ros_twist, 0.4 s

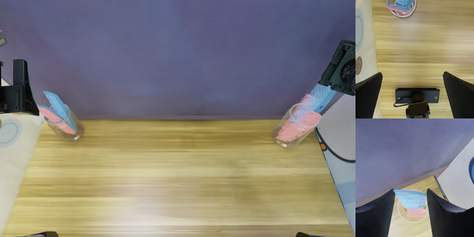R 382 -388 303, 81 -33 -48, -39 -92 -2, 45. L 272 351 316, 48 -2 -88, 4 -100 5, 87. Camera 1 3 717, 53 0 -85, 0 -100 0

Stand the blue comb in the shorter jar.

right_twist: {linear: {x: 0.014, y: 0.001, z: 0.137}, angular: {x: -0.02, y: 0.01, z: 0.03}}
right_gripper: {position: 0.034}
left_twist: {linear: {x: 0.002, y: -0.067, z: -0.012}, angular: {x: -0.39, y: -0.02, z: 0.23}}
left_gripper: {position: 0.082}
